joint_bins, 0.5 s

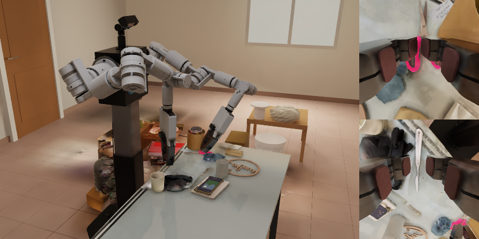R joints -150 -73 -34 105 -65 62 -147, 342 -204 80, -1 0 -100, -61 79 1, 41. L joints -153 -101 126 -20 131 -101 -51, 442 114 21, -45 -23 -87, -45 90 -1, 21. Camera 939 -1681 895, -32 88 -34, 94 34 0

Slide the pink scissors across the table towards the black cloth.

128 128 128 128 128 128 128 103 132 131 141 117 117 128 124 52
